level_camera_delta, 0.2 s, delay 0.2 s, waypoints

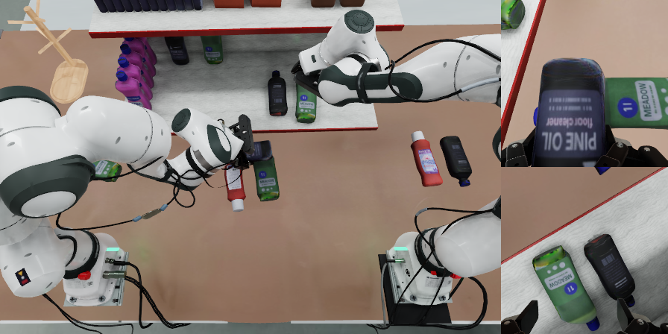R 190 848 622, -17 96 21, -87 -25 44, 88. L -8 970 428, 50 86 10, 13 4 -99, 71. Camera 1044, 0 93 36, 100 0 0

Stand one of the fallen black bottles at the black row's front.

R440520520508473487499 L460420500503509497461
